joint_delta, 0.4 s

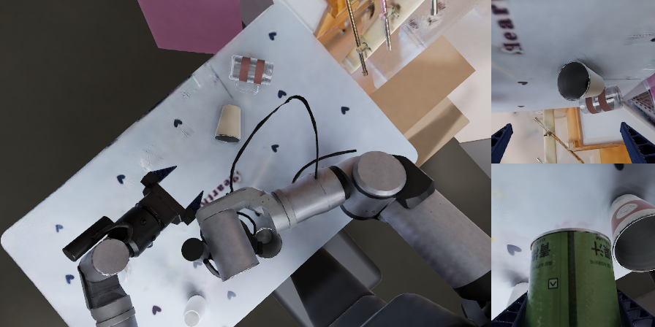R joints -77 -18 57 -81 -80 90 25, 290 88 175, -17 16 -97, -64 -77 -1, 73. L joints -59 40 -44 -53 107 62 -8, 503 71 150, 13 -68 -72, 99 10 9, 96. Camera 407 -54 930, 4 -3 -100, -65 -76 0

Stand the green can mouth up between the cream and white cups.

R525552507549473425541459 L500500500500500500500501
